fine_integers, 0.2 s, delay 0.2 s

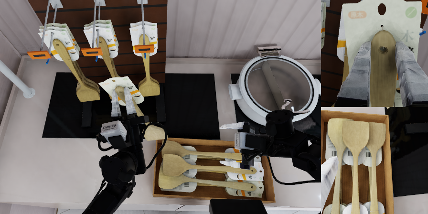R 281 -23 330, 18 78 -60, 98 -8 19, 100. L 349 269 512, 91 22 35, 14 -96 24, 25. Camera 72 161 1042, 42 2 -91, 3 -100 0
28101,-2287,33031,-17307,-17471,-10427,10037,34901,26949,51172,17268,4392,25602,2527

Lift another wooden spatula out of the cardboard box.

24188,-7408,32587,-17223,-17748,-8130,10098,41750,20748,49006,18022,962,26992,0
